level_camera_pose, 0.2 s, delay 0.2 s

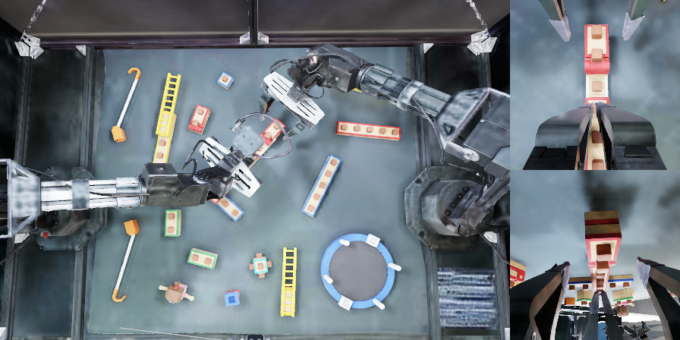R 42 786 194, -32 87 -37, 74 -2 -67, 62. L -23 779 125, 39 81 44, 74 1 -67, 0. Camera 853, -1 99 11, 100 1 0
R511697299468587463574498433062 L494695281539581544574501433000

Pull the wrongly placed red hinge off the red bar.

R509699296468587463574499433062 L497701283539581544574500433000
